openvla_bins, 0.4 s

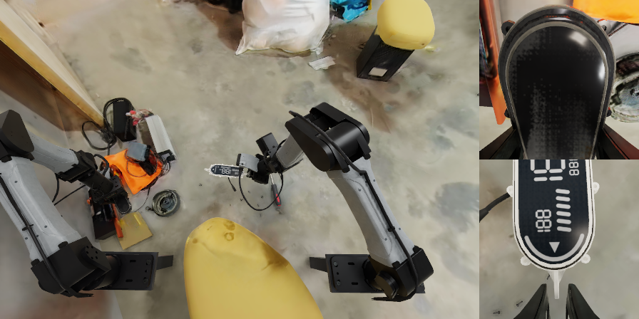R 39 58 846, -51 28 81, 16 -90 41, 15. L -485 152 851, 8 54 83, 83 -50 24, 51. Camera 997, 0 -39 -92

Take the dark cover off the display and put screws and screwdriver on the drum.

126 124 91 128 123 119 24 100 140 128 127 130 143 117
